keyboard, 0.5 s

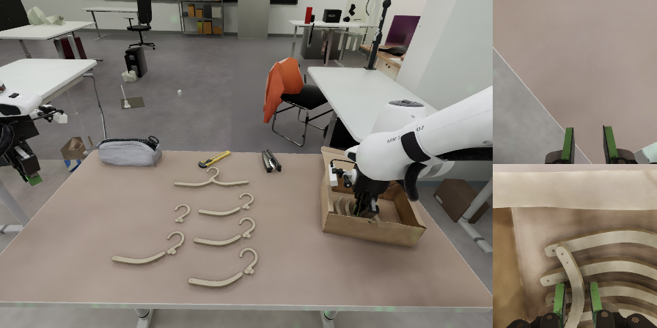R 347 546 484, -1 100 -5, 16 5 99, 20. L -503 394 447, 0 100 0, 86 0 -50, 29. Camera 577, 2 60 80, 100 -3 0

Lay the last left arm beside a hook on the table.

R> r2 x20 L> x1
